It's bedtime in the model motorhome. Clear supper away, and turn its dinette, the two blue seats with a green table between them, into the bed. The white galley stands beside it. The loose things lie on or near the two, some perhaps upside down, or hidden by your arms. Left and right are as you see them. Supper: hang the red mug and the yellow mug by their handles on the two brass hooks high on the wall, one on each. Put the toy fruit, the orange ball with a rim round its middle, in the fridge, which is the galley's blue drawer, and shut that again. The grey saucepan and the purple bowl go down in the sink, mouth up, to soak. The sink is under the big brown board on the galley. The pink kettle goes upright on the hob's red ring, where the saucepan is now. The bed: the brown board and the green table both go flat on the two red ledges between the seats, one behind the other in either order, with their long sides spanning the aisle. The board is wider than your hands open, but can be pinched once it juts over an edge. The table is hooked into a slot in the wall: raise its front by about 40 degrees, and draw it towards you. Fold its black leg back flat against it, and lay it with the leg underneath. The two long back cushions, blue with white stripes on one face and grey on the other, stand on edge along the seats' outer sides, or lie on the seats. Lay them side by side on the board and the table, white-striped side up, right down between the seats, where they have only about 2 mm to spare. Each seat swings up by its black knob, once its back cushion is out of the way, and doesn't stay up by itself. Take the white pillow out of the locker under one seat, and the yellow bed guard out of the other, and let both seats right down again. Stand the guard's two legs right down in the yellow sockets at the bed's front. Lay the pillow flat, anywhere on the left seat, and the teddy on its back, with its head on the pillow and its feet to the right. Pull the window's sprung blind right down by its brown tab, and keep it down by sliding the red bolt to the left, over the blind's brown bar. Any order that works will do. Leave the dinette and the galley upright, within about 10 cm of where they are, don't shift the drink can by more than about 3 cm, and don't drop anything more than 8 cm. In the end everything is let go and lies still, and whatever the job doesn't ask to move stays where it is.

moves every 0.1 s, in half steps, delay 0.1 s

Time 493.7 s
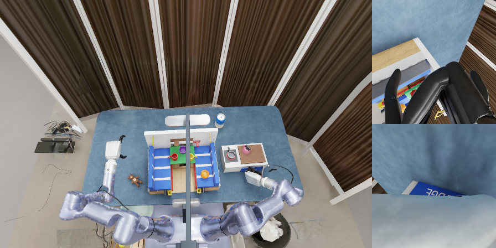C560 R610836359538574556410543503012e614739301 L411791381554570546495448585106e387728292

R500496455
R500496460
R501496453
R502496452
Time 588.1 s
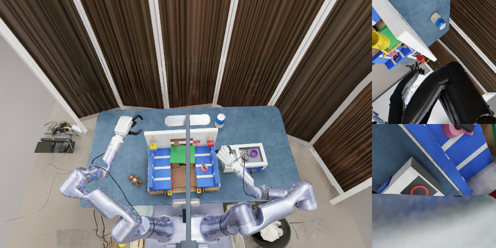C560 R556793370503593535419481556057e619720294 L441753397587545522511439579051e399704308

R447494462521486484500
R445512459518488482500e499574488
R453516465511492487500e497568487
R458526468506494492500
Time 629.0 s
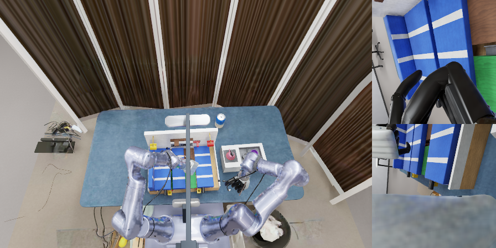C560 R559805330418557505557579521028e603694310 L493805357433572518570569484041e458688324

L467458477499532484500
L465460476499530484500
L464462478500530487500
L464462478500530487500
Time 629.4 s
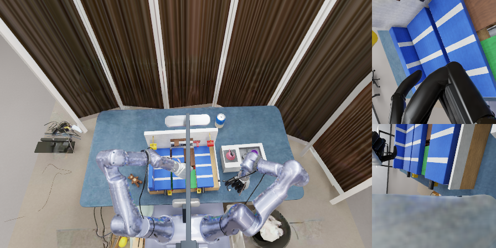C560 R559805330418557505557579521028e603694310 L487797352448578534571562466041e431688323

L463466479499530488500
L463470479497532492500
L464478482499532497500
L464482487502532501500
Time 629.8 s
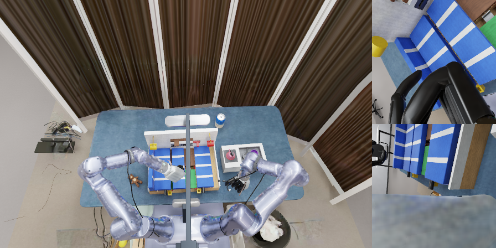C560 R559805330418557505557579521028e603694310 L481790348464581547563558448041e413693316

L467488490504534504500
L470492494504534506500
L471498495506532510500
L471500495507532513500
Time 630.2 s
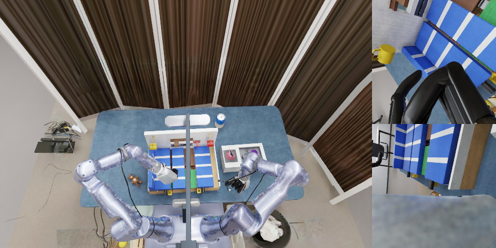C560 R559805330418557505557579521028e603694310 L475788346475578557546561436041e408695314

L473502495506534514500
L476504499508532515500
L478508500508532515500
L476510499507534517500e508504511
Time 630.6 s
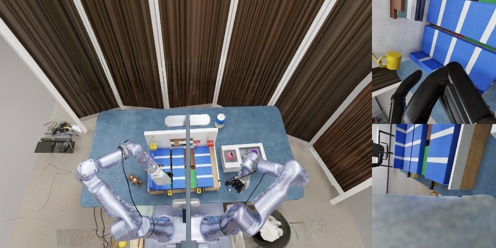C560 R559805330418557505557579522028e603694310 L470789346483572567523569431042e410694315

L477512502506532519500
L481510502506532519500
L483510503506532519500
L483510503504532520500
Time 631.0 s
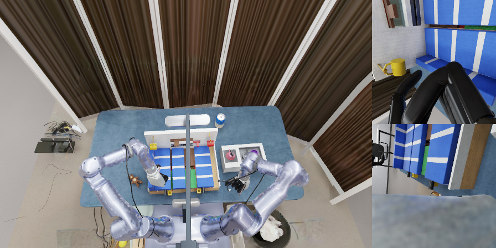C560 R559805330418557505557579522028e603694310 L465791346491567574497574433042e413695317

L485510504503532521500
L484510505502530523500
L486510506499530524500
L487510507497530523500
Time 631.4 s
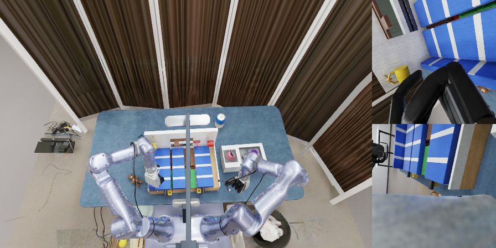C560 R559805330418557505557579522028e603694310 L462793347497565576471572437042e419695322

L489510508496528525500
L489510508498528526500
L492510507495528527500
L492510507495528527500
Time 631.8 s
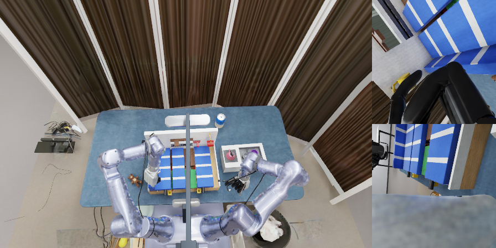C560 R559805330418557505557579522028e603694310 L459795349502566575446564445042e429697327

L493510510495526527500
L493510510495526529500
L493510510494526530500
L493510510494524530500
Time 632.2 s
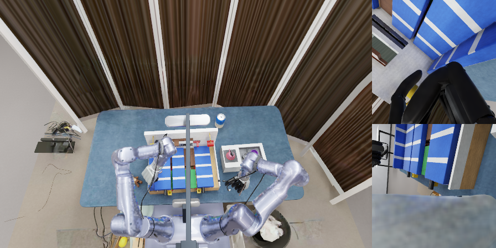C560 R559805330418557505557579522028e603694310 L458797351502569572425549455042e442701331

L493510510495524529500
L493510510495524529500
L493510510495524529500
L495510511493526528500
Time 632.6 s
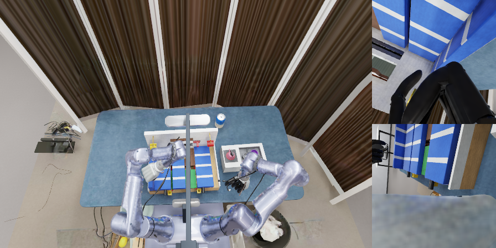C560 R559805330418557505557579522028e603694310 L456799353500573569410531468042e455706333

L497504505495516518500
L496504504498512517500
L494506508495518522500
L496506507495516518500
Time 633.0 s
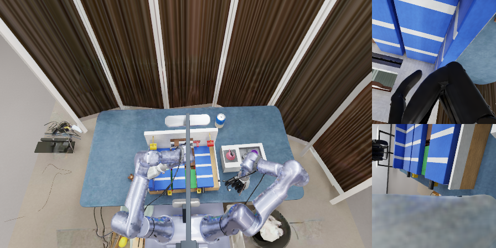C560 R559805330418557505557579522028e603694310 L455800355499575566403516480042e464711332

L496506507497516519500
L493506510497520523500
L496506504498514517500
L497502501498504508500
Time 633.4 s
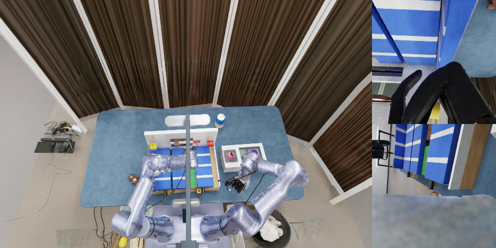C560 R559805330418557505557579522028e603694310 L454802356496576565400502492042e471717331

hold
hold
hold
hold
